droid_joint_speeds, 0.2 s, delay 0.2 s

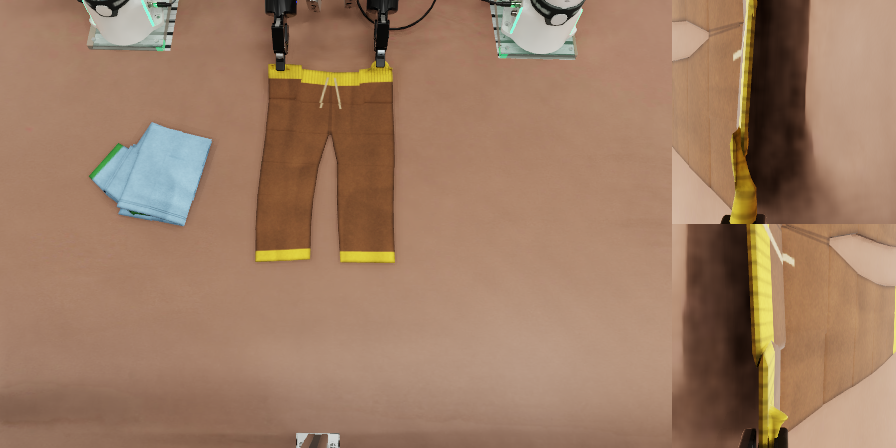R joints 69 28 29 -140 -80 105 75, 138 -120 42, 86 -1 -51, 51 -1 86, 12. L joints -66 29 -34 -140 79 101 -76, 126 121 44, 87 -1 -50, -50 1 -87, 12. Camera 873 28 1040, -32 -1 -95, -2 100 0

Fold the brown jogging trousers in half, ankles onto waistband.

[0.00, -0.01, 0.00, -0.01, 0.00, 0.00, 0.00, 1.00, 0.02, 0.00, -0.01, -0.01, 0.00, -0.01, 0.00, 1.00]
